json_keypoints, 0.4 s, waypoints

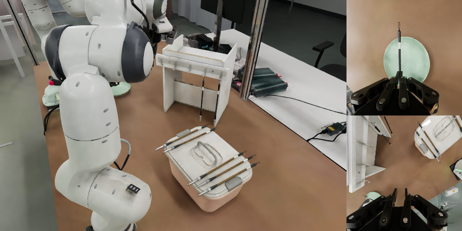R 343 -39 397, -10 7 -99, -59 -81 0, 28. L 261 446 70, -3 44 -90, 23 -87 -44, 6. Camera -12 -938 878, 36 70 -62, 89 -46 -1
{"right": {"points": [354.9, -47.4, 516.4, 357.4, -19.3, 397.3, 328.9, -58.0, 397.3]}, "left": {"points": [264.5, 392.4, 177.4, 263.9, 434.3, 64.2, 257.9, 457.1, 75.6]}}

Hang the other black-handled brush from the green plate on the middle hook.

{"right": {"points": [354.9, -47.4, 516.8, 357.4, -19.3, 397.7, 328.9, -58.1, 397.7]}, "left": {"points": [216.6, 224.9, 260.6, 244.2, 275.5, 154.9, 244.8, 292.6, 165.1]}}
